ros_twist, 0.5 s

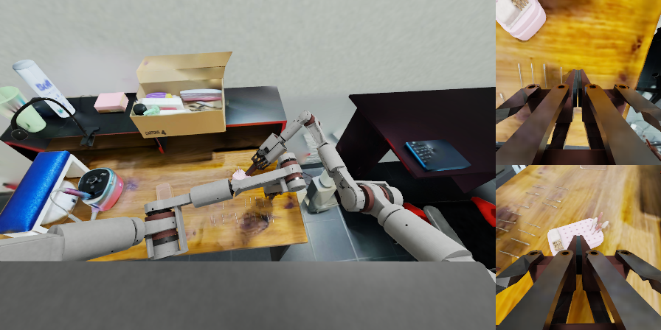R 584 -13 43, -31 63 -71, 90 44 1, 0. L 478 -101 31, 16 2 -99, 16 -99 0, 1. Base. Head 0 55. Camera 114 -3 765, 58 -1 -82, 0 -100 1

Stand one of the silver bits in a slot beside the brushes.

right_twist: {linear: {x: 0.000, y: 0.000, z: 0.000}, angular: {x: 0.00, y: 0.00, z: 0.00}}
right_gripper: {position: 0.000}
left_twist: {linear: {x: 0.011, y: -0.005, z: 0.033}, angular: {x: -0.01, y: -0.14, z: -0.02}}
left_gripper: {position: 0.000}
cmd_vel: {linear: {x: 0.000, y: 0.000}, angular: {z: 0.000}}
head: {pan: 0.00, tilt: 0.00}
